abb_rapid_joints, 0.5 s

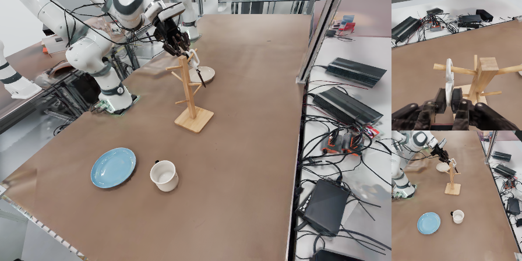R joints 10 -33 6 -159 -44 155 71, 471 96 295, 61 -18 -77, -30 -95 -1, 6. Camera 840 -533 644, -35 56 -75, 90 41 -12
MoveAbsJ [10.1,-32.7,6.3,-158.8,-44.4,155.0,70.9], vmax, fine, tool0;
g_MoveTo 6.1;

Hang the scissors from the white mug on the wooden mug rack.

MoveAbsJ [8.3,-32.3,6.2,-159.9,-46.4,157.2,71.7], vmax, fine, tool0;
g_MoveTo 0.0;
